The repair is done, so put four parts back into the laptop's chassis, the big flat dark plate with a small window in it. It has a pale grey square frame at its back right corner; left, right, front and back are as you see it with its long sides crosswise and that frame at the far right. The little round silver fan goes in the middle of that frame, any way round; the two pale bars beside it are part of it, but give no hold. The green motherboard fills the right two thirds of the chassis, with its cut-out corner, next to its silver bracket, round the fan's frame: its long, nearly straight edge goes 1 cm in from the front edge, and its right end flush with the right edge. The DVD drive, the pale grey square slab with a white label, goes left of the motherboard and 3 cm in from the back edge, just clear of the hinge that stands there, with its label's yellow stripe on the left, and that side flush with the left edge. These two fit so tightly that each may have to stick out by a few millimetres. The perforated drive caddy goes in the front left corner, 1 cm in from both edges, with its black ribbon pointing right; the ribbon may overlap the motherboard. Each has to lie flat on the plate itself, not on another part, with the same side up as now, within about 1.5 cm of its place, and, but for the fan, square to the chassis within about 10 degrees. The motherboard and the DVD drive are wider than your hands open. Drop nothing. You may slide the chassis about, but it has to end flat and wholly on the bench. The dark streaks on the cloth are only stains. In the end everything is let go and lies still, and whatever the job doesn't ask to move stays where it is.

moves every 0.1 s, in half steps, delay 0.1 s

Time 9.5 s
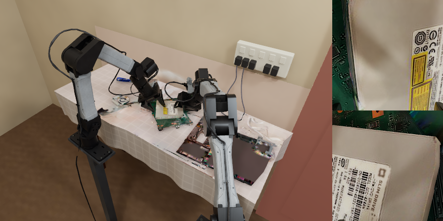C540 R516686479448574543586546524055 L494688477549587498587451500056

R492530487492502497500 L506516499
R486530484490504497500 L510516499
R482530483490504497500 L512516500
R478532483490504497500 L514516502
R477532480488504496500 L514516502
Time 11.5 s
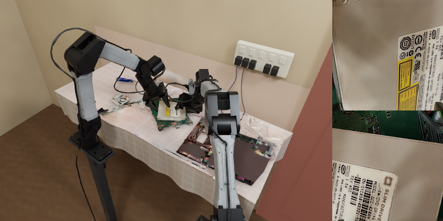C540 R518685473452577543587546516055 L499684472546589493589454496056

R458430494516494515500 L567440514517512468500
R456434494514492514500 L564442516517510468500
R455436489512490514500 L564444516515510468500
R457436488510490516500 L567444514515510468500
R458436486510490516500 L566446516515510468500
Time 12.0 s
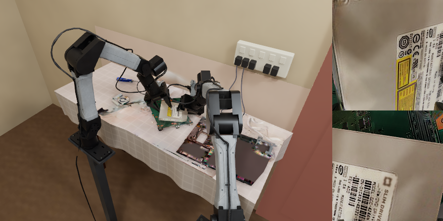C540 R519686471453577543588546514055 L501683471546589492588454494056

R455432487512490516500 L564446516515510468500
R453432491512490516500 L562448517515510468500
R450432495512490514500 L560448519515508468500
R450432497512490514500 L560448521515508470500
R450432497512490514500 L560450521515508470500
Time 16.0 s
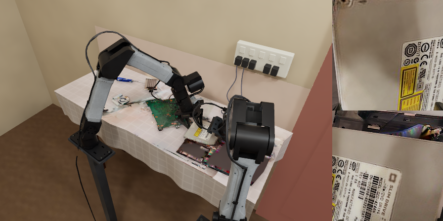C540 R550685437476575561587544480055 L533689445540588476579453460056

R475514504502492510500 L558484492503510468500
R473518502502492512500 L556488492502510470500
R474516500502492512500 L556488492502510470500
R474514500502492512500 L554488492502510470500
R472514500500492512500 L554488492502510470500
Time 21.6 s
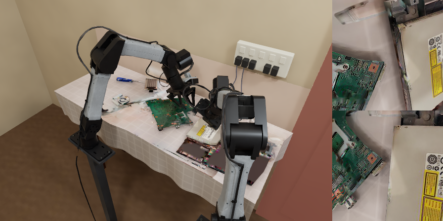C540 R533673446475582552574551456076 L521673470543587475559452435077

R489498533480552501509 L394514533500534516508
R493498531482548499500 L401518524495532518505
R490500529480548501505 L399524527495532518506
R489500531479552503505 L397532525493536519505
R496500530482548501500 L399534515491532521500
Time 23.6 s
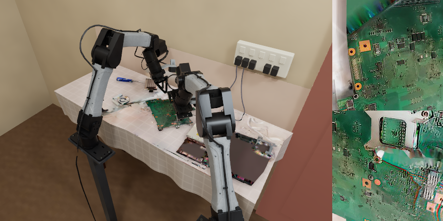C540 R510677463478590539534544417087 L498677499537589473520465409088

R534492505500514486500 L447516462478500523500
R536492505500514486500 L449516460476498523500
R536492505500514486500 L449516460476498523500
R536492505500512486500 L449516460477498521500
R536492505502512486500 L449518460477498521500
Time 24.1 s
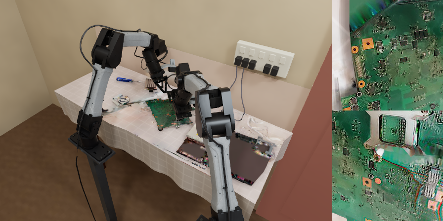C540 R510677462478590538533544416087 L498677499536589473519465408088

R536492505502512486500 L449516460479498521500
R536494505502512486500 L449516460477498521500
R536494505502512486500 L449516460477498521500
R536492505502512486500 L449516460476498523500
R536494505502512486500 L449516460476496523500
R536494505502514486500 L449516460476496523500
R536494505502514486500 L451516462479496521500
R536492505502512486500 L449516462477496521500
R536492505502512486500 L449518462477496521500
R536494505502512486500 L451518460477496521500
R536492505502512486500 L451516460477496521500
R536492505502512486500 L451516460477496521500
R536494505502512486500 L451516460479496521500
R536494505502512486500 L451516460479496521500
R536494505502512486500 L451518460477496521500
R536492505502512486500 L451518460477496521500
R536492505502512486500 L451516460477496521500
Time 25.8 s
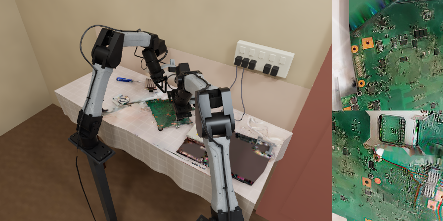C540 R510677463479590538533543416087 L498677499536589473519465408088

R532492505502512486500 L451518460477496521500
R532492505502512488500 L451518460477496521500
R530492504502510488500 L451516460479496521500
R528492504502510488500 L451516460479496521500
R528492504502510488500 L451518460477496521500
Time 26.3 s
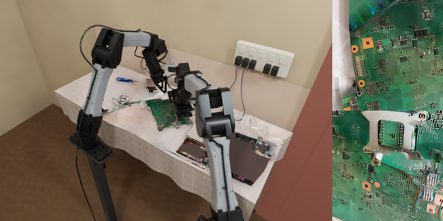C540 R510677463480590539533543416087 L498677499536589473519465408088

R546492503502514484500 L433526448469496530500
R561492501503518480500 L413536434462494537500
R565500498501518480500 L407546430460494538500
R562506493503516480500 L406554427458494538500
R555512496504516484500 L421558436465496533500
R548514503506514487500 L434560442469498530500
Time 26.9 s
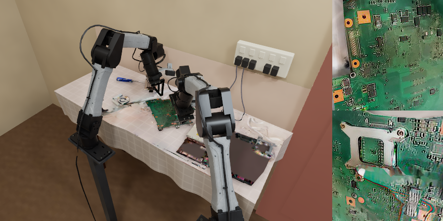C540 R514683460486592535533538414087 L492682495530590467523460411088

R539504512512512490500 L441558447472498526500
R536500519514512490500 L446556454476498523500
R534502515512510490500 L448550456477498521500
R534500517510512489500 L450546456477498521500
R534502515510512489500 L450540456477498521500
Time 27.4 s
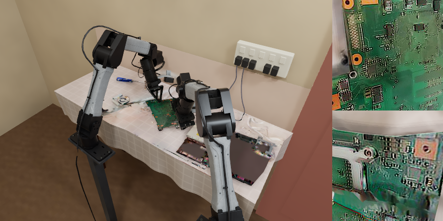C540 R515688461486592537532540414087 L491689495529589466524459412088

R534506513508510489500 L448536454477498521500
R532510513506510489500 L449532448477498521500
R530512515504510488500 L452534442477498521500
R525512520502512488500 L455534437476498523500
R523512524502512488500 L460534431476498523500
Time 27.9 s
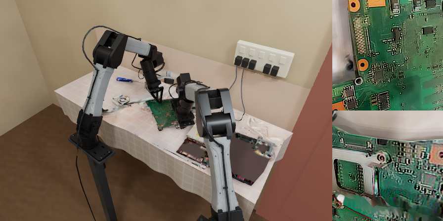C540 R514687463486590540532543415087 L491690495529590467523460412088

R522512528502512488500 L460534429476496525500
R523512522500510488500 L461534425474498524500
R519512519498510490500 L463534420474498524500
R517512521498510490500 L464534418472498524500
R513494524507508493500 L462526413464500523500
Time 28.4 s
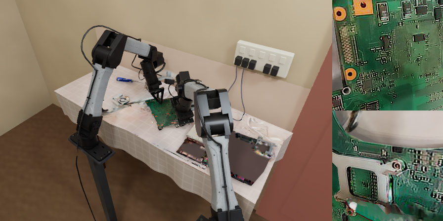C540 R514687466486591540531542415087 L492690494530591470525462411088

R508474529517506496500 L461516407457500520500
R502452539524506500500 L464500402451502519500
R497428548532504503500 L465486394445502516500
R495404546532504503500 L466462392443502516500
R497380544532504503500 L466438388445502516500
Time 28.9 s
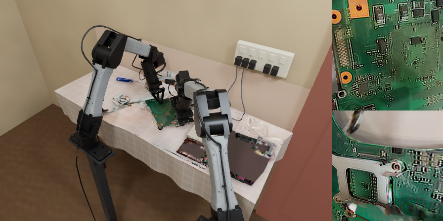C540 R514688466487591539531542414088 L492689493528590468525461412088

R500356542532502501500 L472418389447498514500
R499358546534502501500 L473432395450498513500
R501344547538500504500 L477424397454496511500
R501358549538500504500 L477434397456496512500
R510356544540496504500 L489430395458492510500
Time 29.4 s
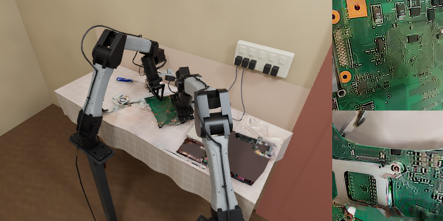C540 R514682465487592537531539414088 L492683492527590465526458413088

R509364546542496504500 L487440397460494508500
R516362541542494504500 L498436394463492507500
R517374537542494504500 L498444391463492507500
R517388533540494506500 L500450389463492507500
R513402534538494506500 L498458391463492505500
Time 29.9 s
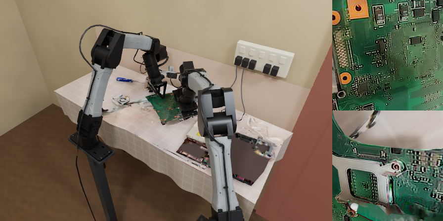C540 R518675463486591538534541415088 L496679489528590467529459413088

R510408540540494506500 L492468394463492505500
R503412545540494506500 L486472401463494505500
R503410545540496506500 L486472403463496505500
R505408545540498504500 L486470405465498505500
R508408544538500504500 L484470403465500505500
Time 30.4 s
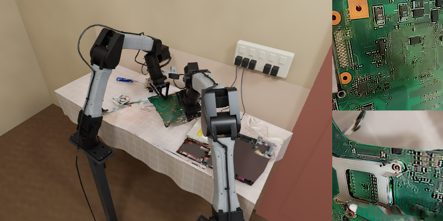C540 R521676460485592537536540416088 L497678486528590467531459414088

R503408547538500504500 L482470404465500505500
R501408551540500506500 L479472410465500505500
R499408550540500506500 L477474410463500505500
R497408550540500506500 L477472410463500505500
R498406552540500504500 L479472412463500505500
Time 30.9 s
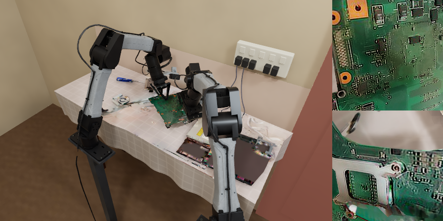C540 R521676459485592537536540416088 L498678485529590467531459414088

R498406554540500504500 L478472414465500505500
R498406554540500504500 L478472414465500505500
R498406554540502504500 L478472414465500505500
R498406554540502504500 L478472414465500505500
R498406554540502504500 L478472414465500505500
R498406554540502504500 L480472418465500505500
R498406556540502504500 L482474420465500505500
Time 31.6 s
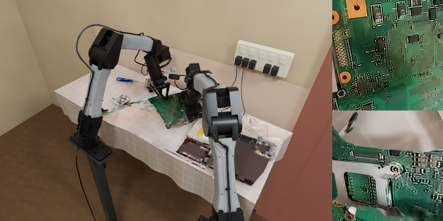C540 R521676459485592536536540416088 L497678484529590468531459414088

R498406556540502504500 L482476420465500505500
R498406556540502504500 L482476420465500505500
R501394551542496504500 L490472418465496505500
R505384547544492505500 L499468415465492503500
R520382531546484505500 L514468403467486501500
R530384517546478505500 L528470395470480500500
R540394502544474505500 L539476385472478500500
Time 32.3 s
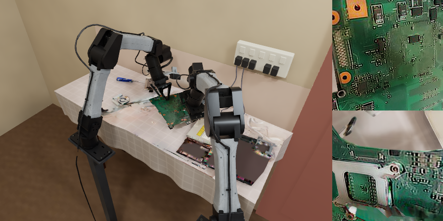C540 R527673454483592536541540418088 L502676478531590468536458416088

R544406501542470504500 L545480387476476500500
R535414507542472504500 L539484401475476502500
R532422505540472504500 L538486407478476501500
R531428498538472506500 L538488409480478501500
R529430496536472505500 L535488412484480502500
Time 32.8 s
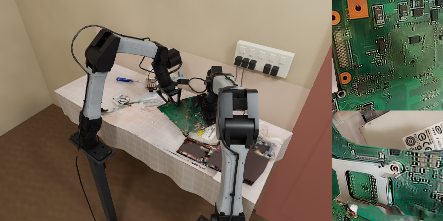C540 R539673444479592534550540423088 L511676465534589470545457422088

R531432493534472505500 L539486415486480500500
R530436486532470505500 L542486419490480501500
R523438481527470506500 L540488425492482499500
R524442473525470508500 L545488426494480499500
R525446469523470509500 L549490428494478497500
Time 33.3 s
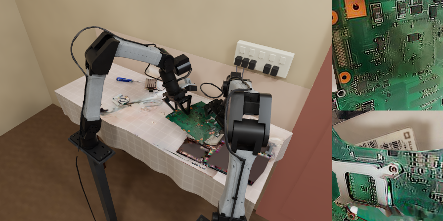C540 R551672434476592533558540429088 L521675452536589473553457427088

R521450469521472509500 L548488438496480497500
R521452465519470511500 L554490439499478496500
R521454457519470511500 L559490442499478496500
R516458458517472511500 L560492452501478494500
R520460450515472510500 L568492453503476494500
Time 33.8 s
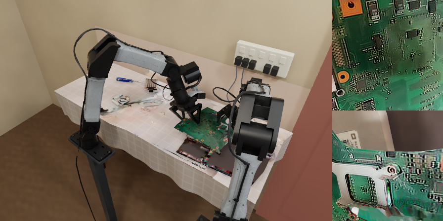C540 R561672426472591530564541436088 L528675438537589475559457432088

R522462447511472510500 L575496459505474495500
R516464450508474511500 L570498466505476495500
R516466444506474513500 L572498462505474495500
R519466440506474513500 L572496462505472495500
R516468448506476513500 L569496470507472493500
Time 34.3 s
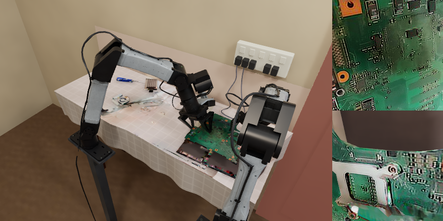C540 R573672414468591526571542444088 L539675425539590480566458438088

R520468448506478515500 L570494466507474493500
R522472451504478515500 L572496466509472493500
R519474454502480516500 L569496474509474493500
R516484458502484516500 L567498474507478493500
R512488459502486516500 L564500475507480491500
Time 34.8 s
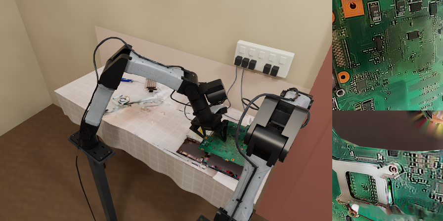C540 R584672406466591524576542450088 L550675413541590485571458443088

R505500468502492514500 L561510485508484489500
R499512478502494514500 L556522490506486487500
R484526487500496514500 L540538506506488489500
R477536491500498514500 L534546517508490489500
R471534490498500516500 L529542523508492489500
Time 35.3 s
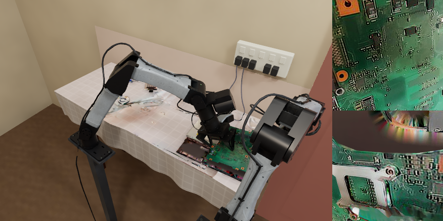C540 R589677404465591525577542452088 L553680408542590486572458445088

R468524487498500516500 L523540524507492491500
R468516487496500516500 L521536523507492493500
R468506487496500516500 L521528523507492493500
R468506487496500516500 L519528523509492493500
R468506487496500516500 L519528523509492495500
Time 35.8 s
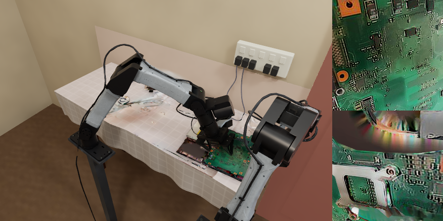C540 R588682403465591524577542452088 L553685409541590486572458445088

R466508485495500518500 L517530523509492495500
R466508485495500518500 L515530522509492495500
R466508483493500517500 L513532522509492495500
R466506483493500517500 L511532522509494497500
R468502485496500516500 L513528522509494497500
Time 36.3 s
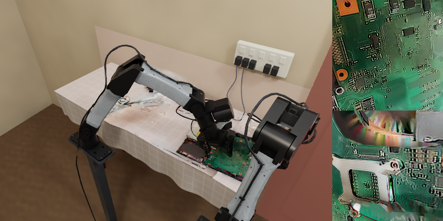C540 R588684403464590524577543452088 L553687409541590486573459445088

R468502485496500516500 L513528522507494497500
R468502485496500516500 L513528522507494497500
R468500485496500516500 L513528522509494497500
R468500485496500516500 L513528522509494497500
R468500485496500516500 L513526522507494497500
R468500485496500516500 L513528522509494497500
R468500485496500516500 L513528522507494497500
R468500485494500515500 L513528522507494497500
R468498485494500515500 L513528522509494497500
R468498485494500515500 L513528522509494497500
R466498485494500515500 L513522534507494497500
R466498487494500515500 L516516545507494497500
R466498487494500515500 L517516551507494497500
R466498487494500515500 L517516551507494497500
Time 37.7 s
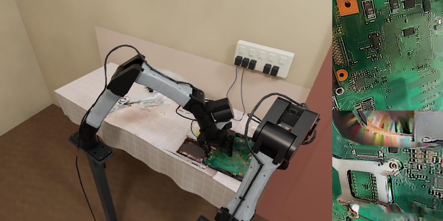C540 R588684403464590524576543452088 L553687409541590485572458445088

R474498486492502511500 L502522553508494503500
R484498485493502507500 L486528551509494507500
R496498485492502501500 L470532540510496514500
R506498485491502495500 L455538534509496520500
R519498481489502492500 L440538534511494524500
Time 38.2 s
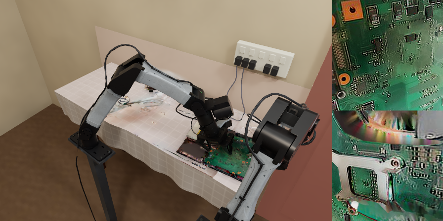C540 R587685403463590524576544452088 L553687411541590484572458445088

R532498478490502488500 L428538534510494528500
R536488477490502488500 L428524538510494526500
R540478476490502488500 L425516543510494526500
R539460480492502489500 L433496543510494526500
R537444481492502487500 L443476540511492522500
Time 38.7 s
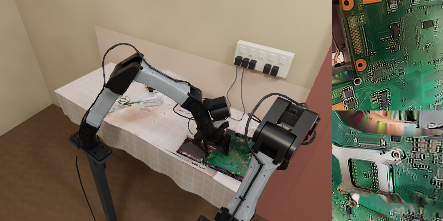C540 R588682402462590522575544451088 L548688411536592484574461445088

R529436482492500487500 L449456545511492520500
R523430481492500485500 L452442549510492516500
R515432484492498483500 L436444565511494518500
R508432485493496479500 L415458578511494520500
R503442490496496475500 L398482590513494524495
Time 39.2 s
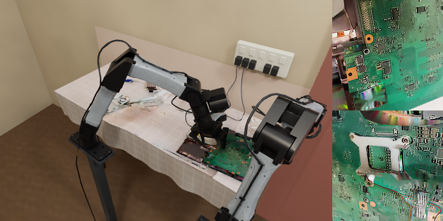C540 R588674402462590520576543451088 L545677414536592484574462444088

R499452494496496473500 L385504592512496528495
R503460494496498473500 L382520586512496530500
R503468492494498473494 L382524584510498530500
R503474492494500473494 L383520582510500530500
R503476492494500475500 L387514578508500527500
